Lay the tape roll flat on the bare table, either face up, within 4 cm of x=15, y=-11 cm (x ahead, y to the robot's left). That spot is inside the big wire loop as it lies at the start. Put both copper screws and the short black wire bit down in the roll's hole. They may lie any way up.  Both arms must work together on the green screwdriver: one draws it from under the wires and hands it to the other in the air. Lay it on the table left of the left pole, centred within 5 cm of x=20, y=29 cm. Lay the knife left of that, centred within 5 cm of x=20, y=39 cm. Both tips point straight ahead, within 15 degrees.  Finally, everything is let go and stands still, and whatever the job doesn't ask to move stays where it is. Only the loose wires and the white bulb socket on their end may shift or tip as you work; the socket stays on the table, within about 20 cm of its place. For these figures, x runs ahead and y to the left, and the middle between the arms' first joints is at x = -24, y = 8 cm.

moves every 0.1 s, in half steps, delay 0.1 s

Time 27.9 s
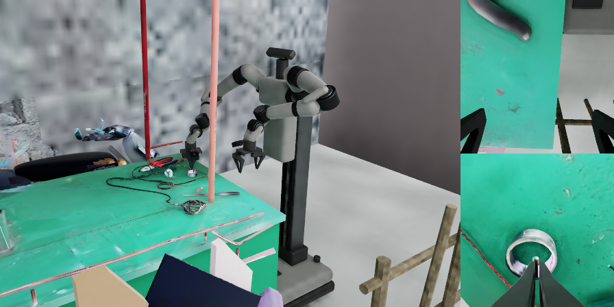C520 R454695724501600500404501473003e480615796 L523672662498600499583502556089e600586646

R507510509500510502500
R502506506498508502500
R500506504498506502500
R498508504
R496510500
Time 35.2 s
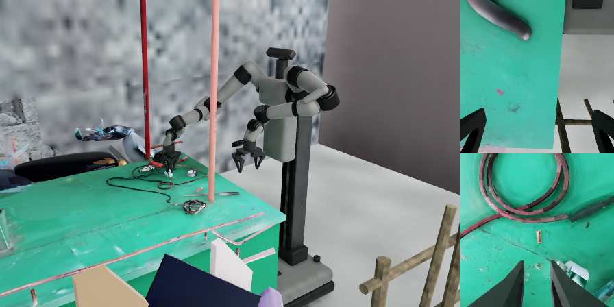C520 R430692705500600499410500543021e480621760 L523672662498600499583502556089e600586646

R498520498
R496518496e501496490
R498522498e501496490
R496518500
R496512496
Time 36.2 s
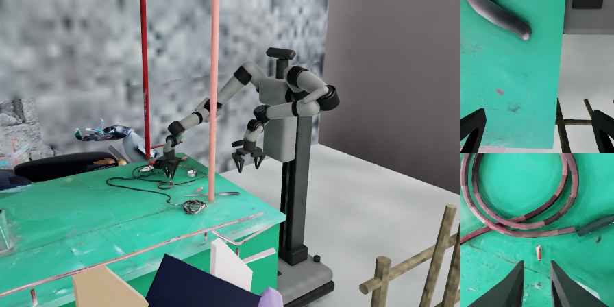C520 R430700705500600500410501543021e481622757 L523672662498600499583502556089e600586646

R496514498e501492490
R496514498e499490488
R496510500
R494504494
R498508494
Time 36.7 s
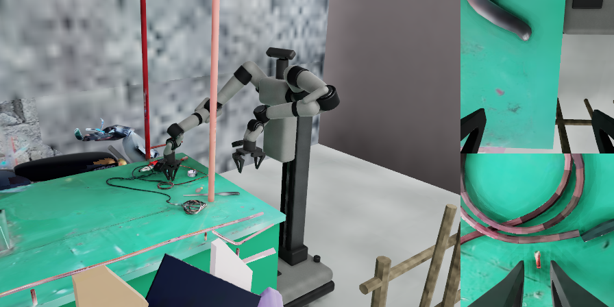C520 R430703706501600500410501543021e481622757 L523672662498600499583502556089e600586646

R498508498
R498510498
R496510498
R496510498e501490486
R496508496e501490488
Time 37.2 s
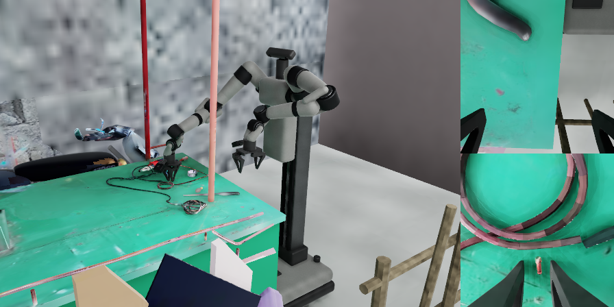C520 R430704706501600499410501543021e481621756 L523672662498600499583502556089e600586646

R496506498
R498504498
R500504500
R500504500
R500506500
R500506500
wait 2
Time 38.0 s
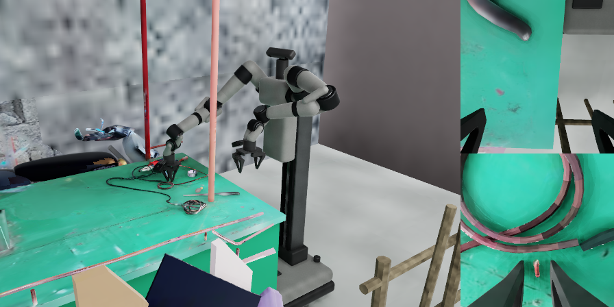C520 R429704705500600499410500543021e481620755 L523672662498600499583502556089e600586646

hold
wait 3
R500504500500502500495
R500504500500502500495
R502504500500500500495
R502504502500500500495
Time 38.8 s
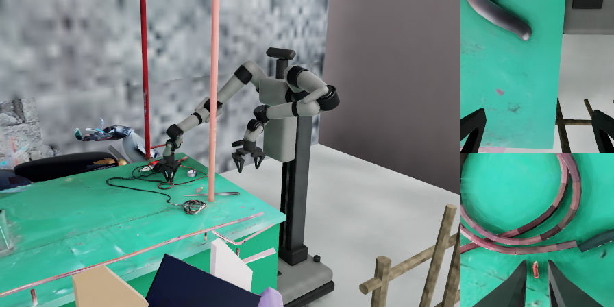C520 R429704705499600499410499543017e481620754 L523672662498600499583502556089e600586646

R502504502500500500495
R502502502500500498495
R502502500500500498495
R502502502500500500495
R504502504502502498495
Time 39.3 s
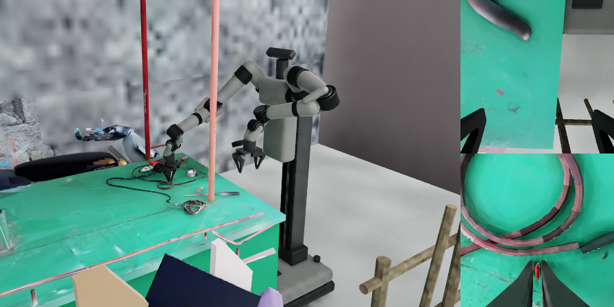C520 R429704705499600499410499543005e481620754 L523672662498600499583502556089e600586646

R504500502
hold
R502500504
R502500504
R502488504500500498509
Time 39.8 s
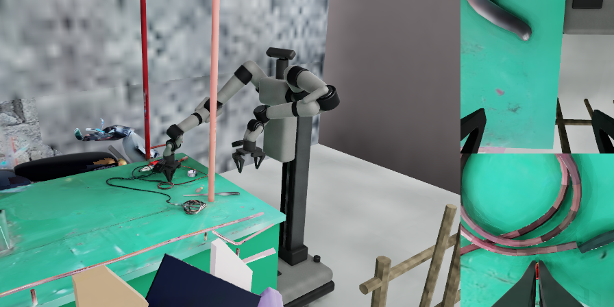C520 R429704705499600500410499543002e481620754 L523672662498600499583502556089e600586646

R502474502
R502466500
R496462498
R494464498
R494460496
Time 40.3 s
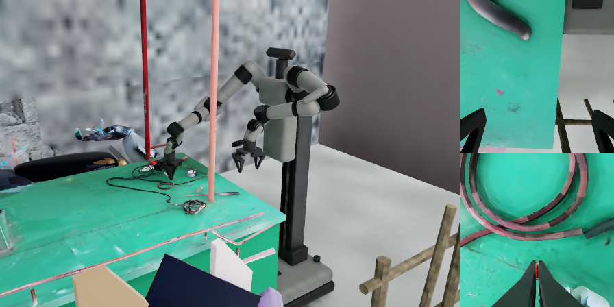C520 R431701706501600500410501543002e480619757 L523672662498600499583502556089e600586646

R496460496
R496460496e491468507
R496460498e490464505
R488456499
R484470503
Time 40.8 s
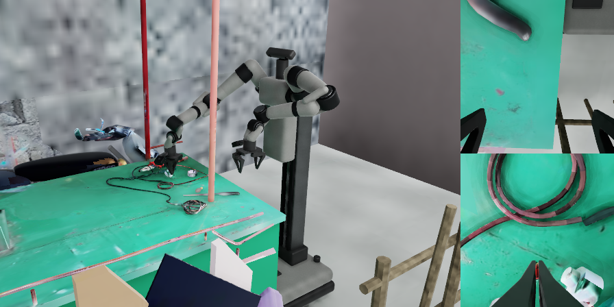C520 R432693705502600499410503543002e479615758 L523672662498600499583502556089e600586646

R492484503
R498492498
R496492498
R494492498
R496492498
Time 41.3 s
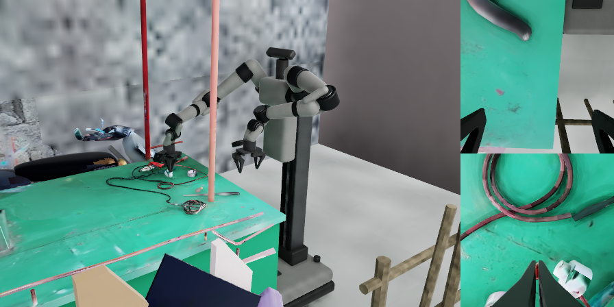C520 R430692705502600499410502543002e478613759 L523672662498600499583502556089e600586646

R496492498
R498496500
hold
hold
hold
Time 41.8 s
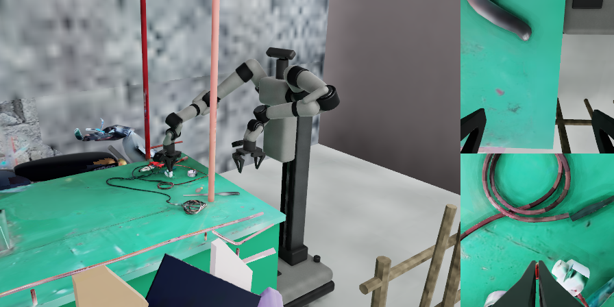C520 R430691705501600499410501543002e478613759 L523672662498600499583502556089e600586646

hold
R509500507500494500500
R517502515500486500500
R520508522500482500500
R518510527500484500500
R522510522500484498500
R526510520500484498500e495478533
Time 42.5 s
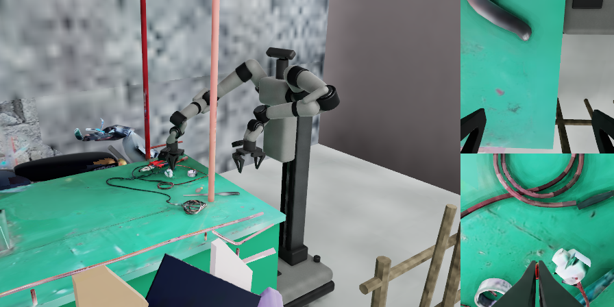C520 R433690709498600500405498531002e477612767 L523672662498600499583502556089e600586646

R526508518498482496500e496472530
R514500519498484502500
R511494515498484502500
R520504518500482500500
R524508518500482498500
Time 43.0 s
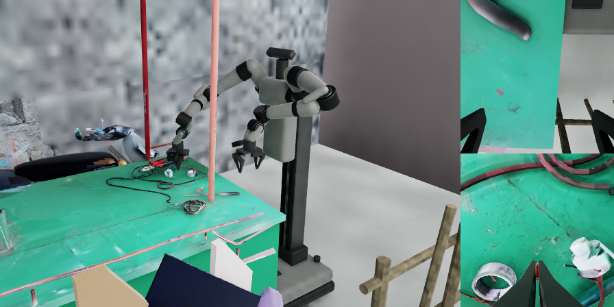C520 R440692714499600500401499516002e476608775 L523672662498600499583502556089e600586646

R518502519498482498500
R517500517498482500500e500472522
R520502518500482500500e502472520
R517502517500482500500
R515500513498484500500
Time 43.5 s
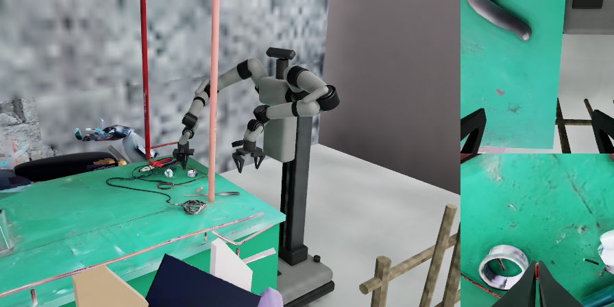C520 R446694719500600501400500500002e476603781 L523672662498600499583502556089e600586646

R519502517498484500500
R519504517500484500500
R517504517500484498500
R517500511498486498500
R515500511498488498500
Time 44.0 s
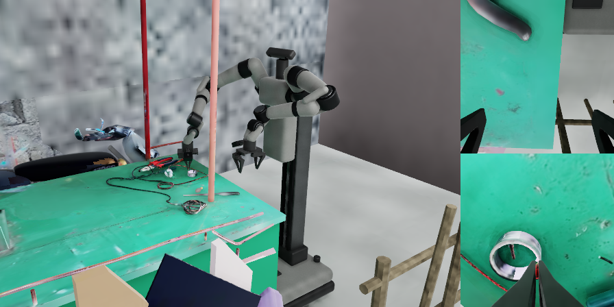C520 R451695723500600500401500487002e477600786 L523672662498600499583502556089e600586646

R508502505500492500500
R506506506500494500500
R508506503500492498500
R510510505500492498500
R508508505500494498500
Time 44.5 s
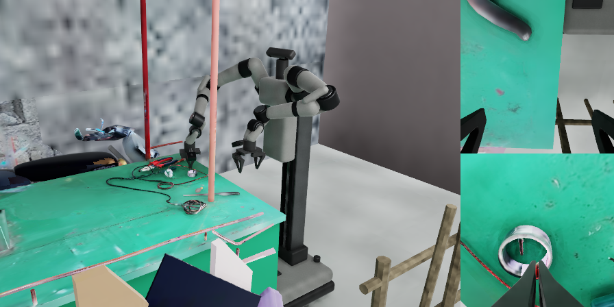C520 R453696725500600500402500480002e477599788 L523672662498600499583502556089e600586646

R508508503500494500500
R508508503500494500500
R506506500
R504506498
R502510498
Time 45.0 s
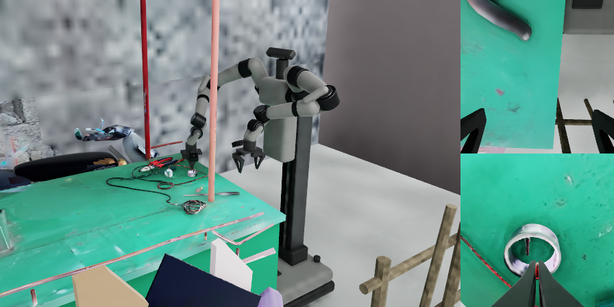C520 R454697726499600500403499476002e478599788 L523672662498600499583502556089e600586646

R502512498
R500512498
R500514498
R498514498
R502514496
R502512494
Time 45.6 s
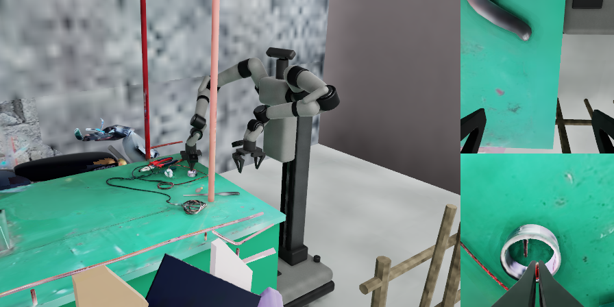C520 R454699726499600501403499476002e478599788 L523672662498600499583502556089e600586646

R500512496
R500512496
R500508496
R502506494
R500504494
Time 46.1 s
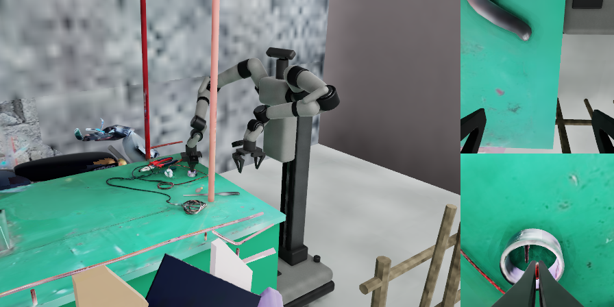C520 R454701726499600500403499476002e478601788 L523672662498600499583502556089e600586646

R500504494
R500504496
R498502496
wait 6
R502500500500500498514
R502498500500500498510
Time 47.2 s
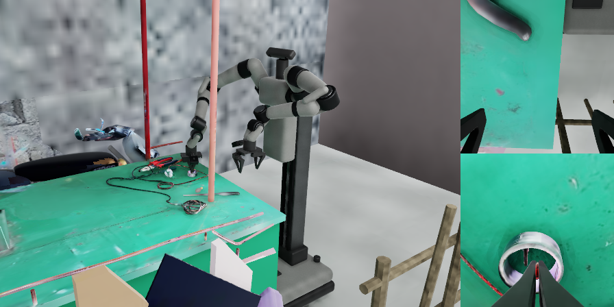C520 R454701726499600500403499476004e478601788 L523672662498600499583502556089e600586646

R502486500500500500505
R502474500
R502468500
R496464504
R496464506
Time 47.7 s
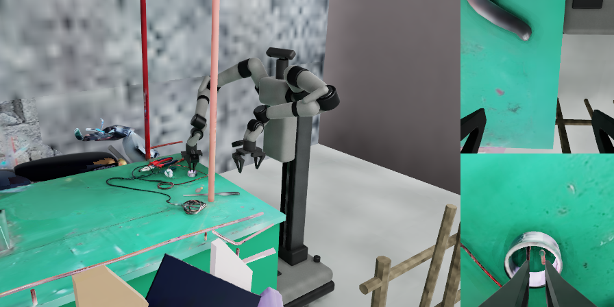C520 R454698725499600499403499475012e478599788 L523672662498600499583502556089e600586646

R500472504
R502484504
R502494506
R502496506
R502496504
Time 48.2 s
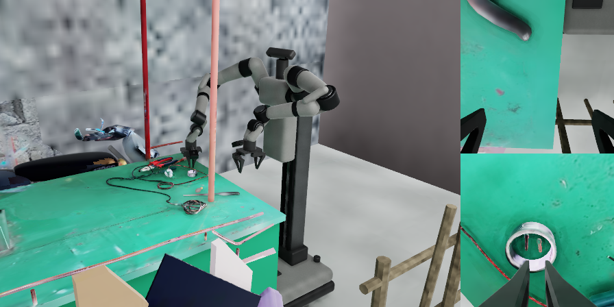C520 R454694725499600499403499475012e478596789 L523672662498600499583502556089e600586646

R502498504
R502498504
R502498504
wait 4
R488498501500486500500
R478496502500472500500
R474494500498478502500
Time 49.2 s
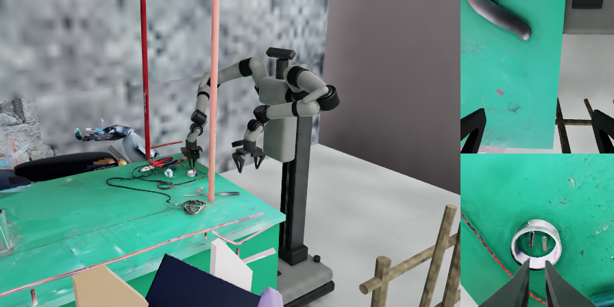C520 R454694725501600500405501469012e478595790 L523672662498600499583502556089e600586646

R468492503500478502500
R468496501500470500500
R472498502500478502500
R474496500498478502500
R472498502500470500500
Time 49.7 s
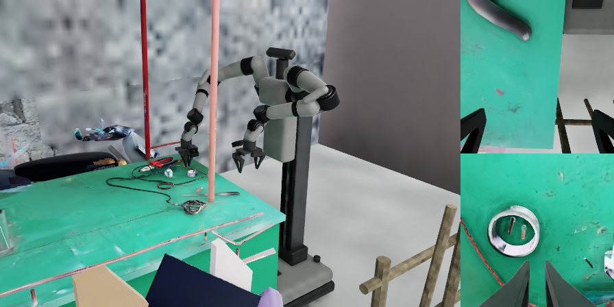C520 R448692725501600499414500449012e479591790 L523672662498600499583502556089e600586646

R472496506500480502500
R472494504500480502500
R472496502500470502500
R474498504500478502500
R476498502500478500500
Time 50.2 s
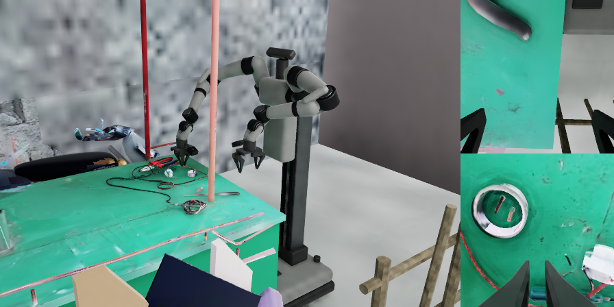C520 R443692726500600500427500431012e479589790 L523672662498600499583502556089e600586646

R472496500500470500500
R474498502500478502500
R474494496498478502500
R472494496498470500500
R476496496498478500500
